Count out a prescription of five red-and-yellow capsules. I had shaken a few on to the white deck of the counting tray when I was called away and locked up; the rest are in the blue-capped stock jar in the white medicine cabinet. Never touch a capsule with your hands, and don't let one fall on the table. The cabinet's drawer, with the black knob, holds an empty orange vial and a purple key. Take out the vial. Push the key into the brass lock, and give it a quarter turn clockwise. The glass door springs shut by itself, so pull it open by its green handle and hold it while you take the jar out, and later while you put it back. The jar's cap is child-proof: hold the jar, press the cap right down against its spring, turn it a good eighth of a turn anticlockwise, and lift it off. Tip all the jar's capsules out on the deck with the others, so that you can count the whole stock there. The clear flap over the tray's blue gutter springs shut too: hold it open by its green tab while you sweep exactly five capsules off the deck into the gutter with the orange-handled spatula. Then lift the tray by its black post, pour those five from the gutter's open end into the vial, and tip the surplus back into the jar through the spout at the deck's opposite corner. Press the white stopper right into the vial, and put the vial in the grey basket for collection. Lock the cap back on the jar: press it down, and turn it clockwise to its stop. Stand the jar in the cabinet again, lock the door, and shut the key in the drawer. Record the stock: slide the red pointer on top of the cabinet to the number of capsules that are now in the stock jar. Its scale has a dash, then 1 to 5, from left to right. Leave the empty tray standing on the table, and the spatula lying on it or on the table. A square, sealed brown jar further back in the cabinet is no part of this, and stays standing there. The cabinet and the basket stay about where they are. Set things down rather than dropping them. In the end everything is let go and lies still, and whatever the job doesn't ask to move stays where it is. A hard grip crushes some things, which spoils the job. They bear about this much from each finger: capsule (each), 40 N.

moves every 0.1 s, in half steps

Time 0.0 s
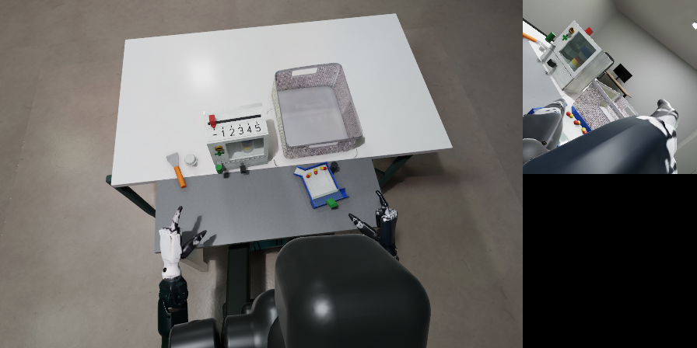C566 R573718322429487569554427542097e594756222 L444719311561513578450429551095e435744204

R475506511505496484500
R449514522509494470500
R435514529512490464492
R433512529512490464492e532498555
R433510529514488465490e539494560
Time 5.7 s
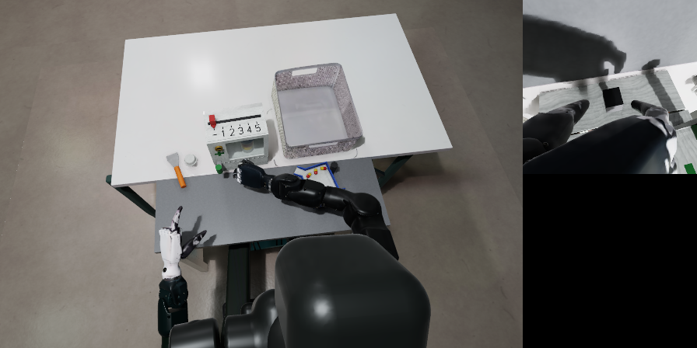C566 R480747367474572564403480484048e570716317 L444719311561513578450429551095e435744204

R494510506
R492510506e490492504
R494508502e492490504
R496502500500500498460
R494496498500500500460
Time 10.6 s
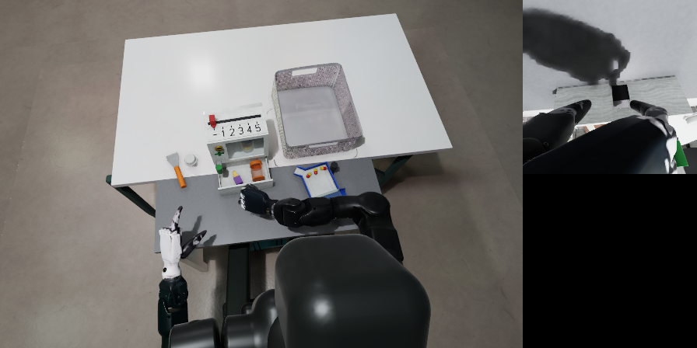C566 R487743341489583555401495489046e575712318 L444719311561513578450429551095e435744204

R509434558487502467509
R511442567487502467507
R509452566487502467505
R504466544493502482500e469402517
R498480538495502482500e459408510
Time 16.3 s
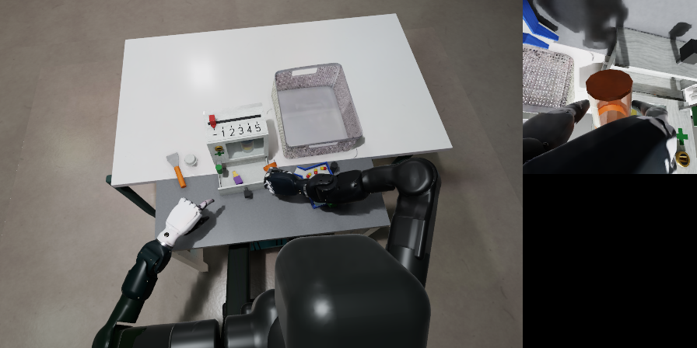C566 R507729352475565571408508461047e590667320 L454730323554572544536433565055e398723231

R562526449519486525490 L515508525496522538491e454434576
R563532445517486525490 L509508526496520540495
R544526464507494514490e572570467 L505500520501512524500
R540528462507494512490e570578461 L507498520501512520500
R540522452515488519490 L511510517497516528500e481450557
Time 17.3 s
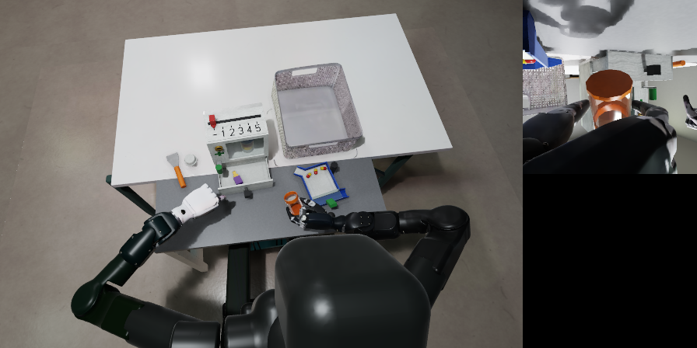C566 R524737328441529575421497439047e622701299 L460737330526593528575463554048e391704256

R538552454515488519490 L511504523499516530500
R536554464507494514490e531616393 L509500520499514524500
R527564481496504508490 L513500523499516526500
R512560493494504504490 L515508523497518530500e515456569
R502538496 L517500519501514520500e511452557
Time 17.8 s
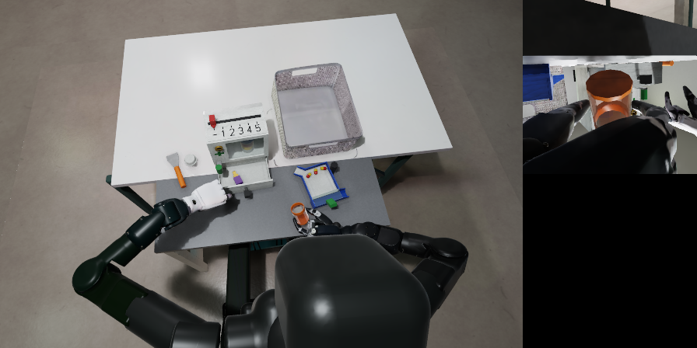C566 R529748323436521574424495435047e626720283 L462740333507597521588484545048e393697269

R500518494 L515496523501514524500
R504510490e500532464 L515502525499516530500
R504506492e500534462 L513500523499512522500
R506510492 L519498519499514516500e522458549
R504508492 L511504515499512518500e522450549
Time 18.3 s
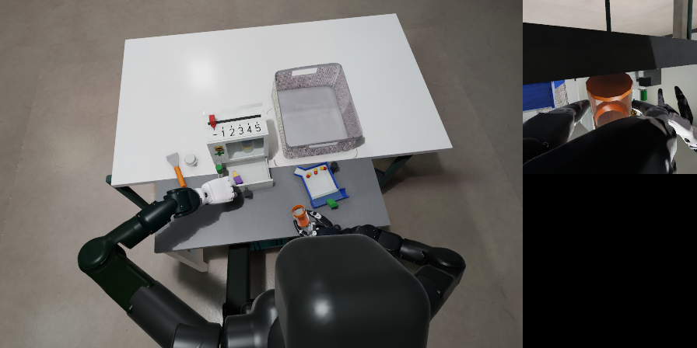C566 R530750322435519574424494435047e626726277 L464742336490598519593502535048e397690280

R504504494 L509500518499512520500
R504502494e497524468 L511494519501510516500
R504504492e498532460 L512496511500506508500
R506508490 L508498502e507466516
R505510486498500502514 Le503462512
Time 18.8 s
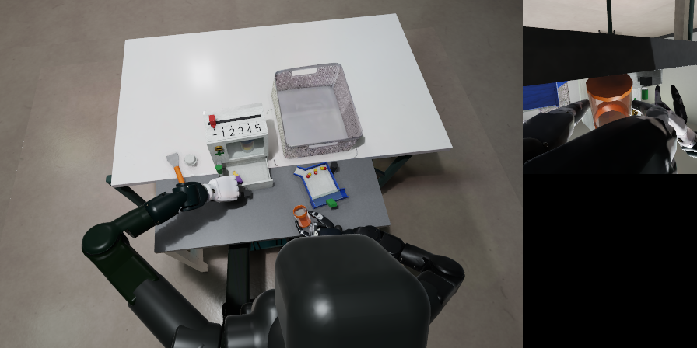C566 R531750321436519574424495435047e626730272 L466743338483597518595511530048e401684287

R507510488 L498494504
R504508490500500498522e497518474 L496492506
R502506494500500498513e495518476 L498496502
R500502498498502502508
R498502496
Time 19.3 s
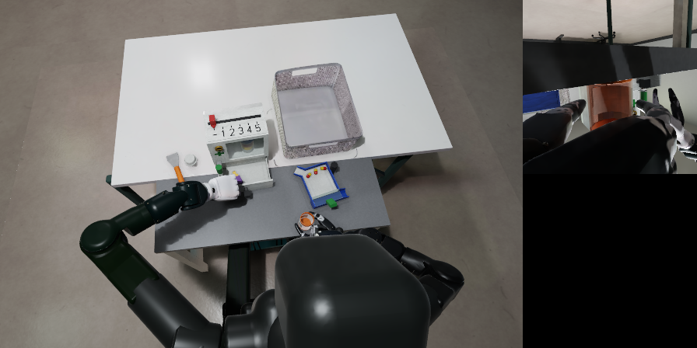C566 R532751320436519574424495435058e626732268 L466742339483597519595511530048e401681288

hold
hold
hold
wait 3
R506498490500500500510 L514484511
R515496483500500500510 L527466519502500498500
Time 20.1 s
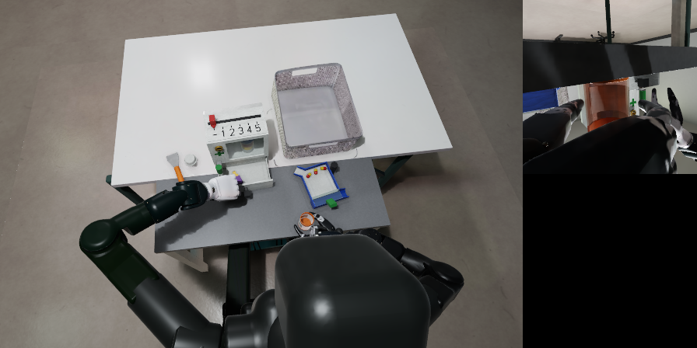C566 R532751319435519574424494435064e626732267 L466741339483597518595511531048e402679289

R532494465500500500509 L536454538
R546492456500500498505e527494431 L544452550e540456546
R536496468e515506437 L530468537e532458536
R541490474490514498500 L522494545
R551476472486524497500 L519518557502500502500
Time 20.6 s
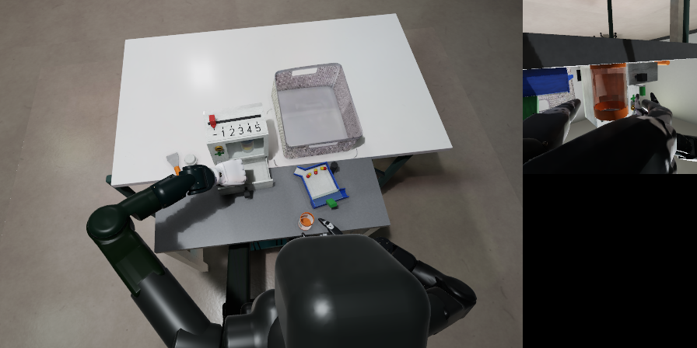C566 R540747312438521576422493438068e631730256 L472734350484597520594509532048e408673296

R543480476490516498500 L516522539
R542478498486518493494e524472463 L517536525e535498528
R545464522480528493494e523468475 L515550527e537502530
R531466517490520498500 L505538524
R527474523488520495494 L505536514
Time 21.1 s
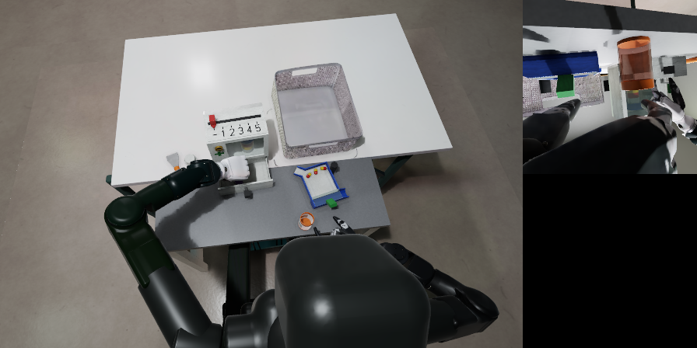C566 R549740314454532583411489455066e637723250 L474743356484597520594510532048e415675301

R530474541480528495495 L505544512500502502500
R528466555482532495493 L500558510e525516517
R523468563484532493500 L494564506e523514515
R515476565482530495494 L490546504
R507478566484530497500 L496524504
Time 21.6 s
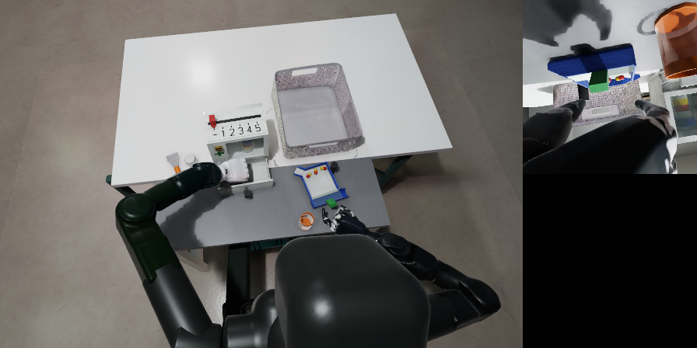C566 R555737327480552583402487485056e637721257 L473753359483597519594510532048e419678304

R501484570484532497500e482492581 L502514500500502502460
R495486570484530497500e478488591 L502508500500502502460e514486509
R493486570486530497500 L504504500500502500480e514480511
R491486572488530497500 L502504498498502502480
R487498567484530497500e454496592 L502504498498502502480
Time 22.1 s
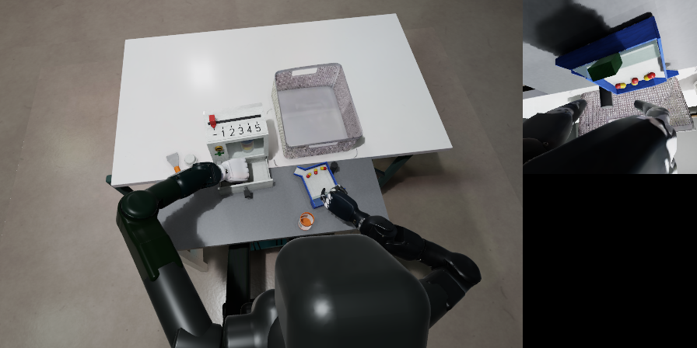C566 R557739342505567574402490516055e630722275 L473753359483597520594510531025e421676305

R487500567484530495500e452486596 L502504496
R491496570486530495500 L502504496
R491494564488526497500 L502504496e512482509
R492496548492520498500 L502502498e514478509
R496500538496514500500e482474541 L500504498
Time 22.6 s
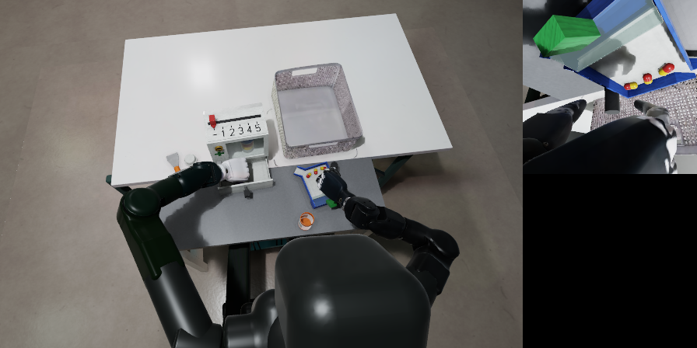C566 R556741354523575562407498538055e620720290 L473753360483597520595510531025e422674306

R501504530496508500500e495468532
R509500528498506498500
R511496527500508498500
R509500518498506500500 Le512482507
R507502516498506500500e499482512 Le512480507
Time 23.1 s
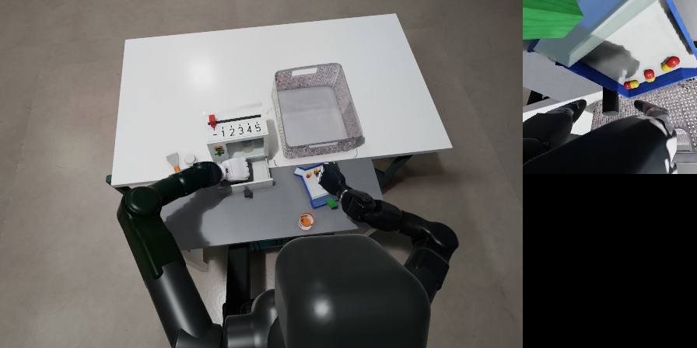C566 R557742359527576559409500542055e619717294 L473753360484597520594509532025e423673306

R507502516498506500500e499482514 L498502498
R507500518498506500500
R507498516
R506498510
R502498504
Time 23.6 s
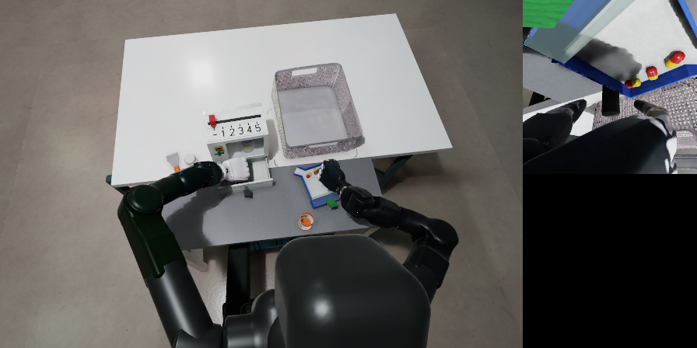C566 R558743361529577557410501544055e619715296 L473753360483597520594510531025e424672307

hold
hold
R502498502
hold
hold
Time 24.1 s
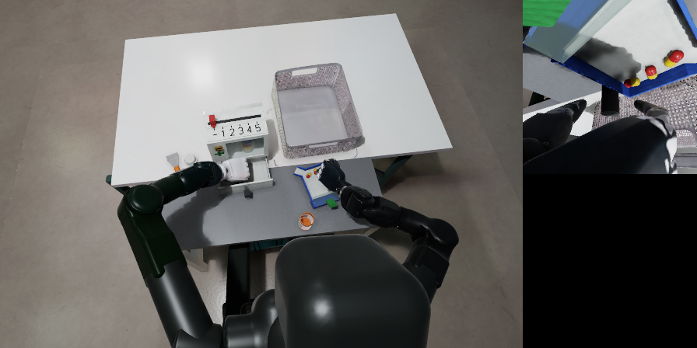C566 R558743362528577557410500544055e619715296 L473753360483597520594510531025e424671307

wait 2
R511510519 L504476494
R520522535 L512452491
R523520533 L514436499508500498490
R517516521 L511428513516502497490
R508506508500500498460 L512430509518502495490
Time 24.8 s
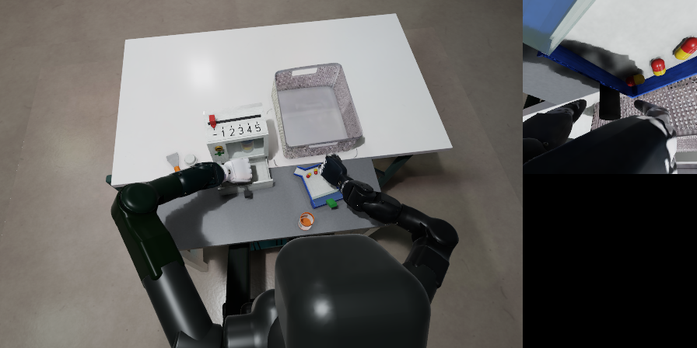C566 R561746367528578556411499545042e619715296 L476747356483596521595510530025e422666306

R504504502500500498460e504486506 L508434506518500495490
R500502498500500498473e504484506 L504446506514498495490
R502500500500500498482 L498458500504496492490
R502498500500498498482 L494468494496494492490
R502502498500498498482 L490470496494492494490
